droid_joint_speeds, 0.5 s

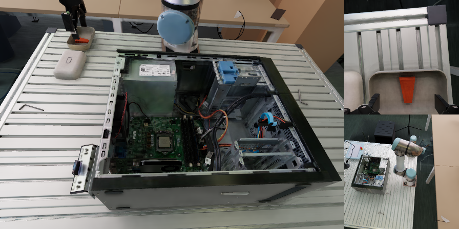R joints -17 -87 135 -138 -90 -192, 406 15 43, 0 0 -100, -9 -100 0, 87. Camera 129 734 483, -12 -59 -80, -99 6 10

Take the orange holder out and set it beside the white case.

[0.00, 0.00, 0.00, 0.00, 0.00, 0.00, 0.00]
